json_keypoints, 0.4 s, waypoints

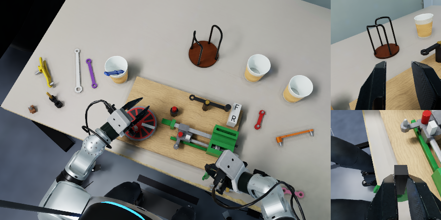R 222 -107 119, 5 77 -64, 98 -17 -12, 10. L 299 130 152, 93 -37 -4, -37 -90 -24, 25. Camera 61 -52 944, 30 14 -94, 43 -90 0
{"right": {"points": [215.4, -199.4, 195.4, 207.0, -104.4, 121.1, 236.6, -109.5, 117.4]}, "left": {"points": [187.6, 174.4, 156.7, 290.9, 110.1, 146.5, 307.2, 150.1, 157.3]}}

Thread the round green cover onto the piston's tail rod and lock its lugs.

{"right": {"points": [225.0, -155.8, 184.3, 235.8, -38.0, 161.6, 254.8, -42.4, 156.9]}, "left": {"points": [131.9, 92.0, 125.1, 232.5, 26.1, 145.5, 246.4, 66.1, 158.3]}}
